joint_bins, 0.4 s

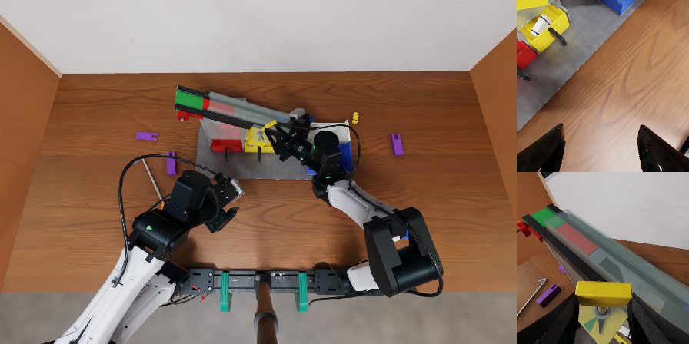R joints 19 96 43 42 -28 16, 410 -23 208, 67 73 -16, 65 -67 -35, 39. L joints -29 54 49 -49 14 18, 204 93 200, 39 -47 -79, -78 -63 0, 58. Camera 49 9 891, 32 1 -95, 0 -100 -1

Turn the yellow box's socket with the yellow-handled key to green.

151 115 135 92 191 153 0 128 128 128 128 128 128 156
